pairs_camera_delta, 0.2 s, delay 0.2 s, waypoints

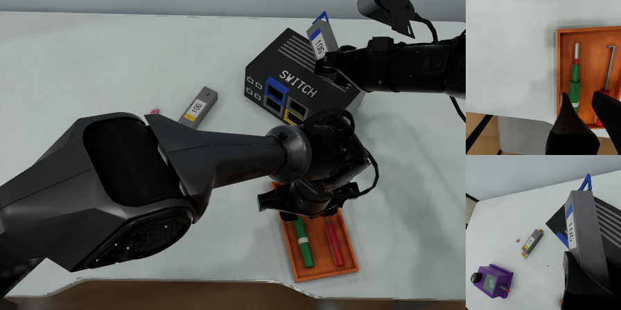R 146 -131 656, -54 -17 82, 83 8 56, 24. L 105 90 685, -3 43 90, 99 -12 9, 31. Camera 707, 1 -48 -88

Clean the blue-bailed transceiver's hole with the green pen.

R: position x=-2 y=+3 z=+1 rotation rx=-0.2 ry=-1.0 rz=-0.2 grip=-24 | L: position x=+4 y=+6 z=+3 rotation rx=+0.8 ry=-0.2 rz=-0.2 grip=+1
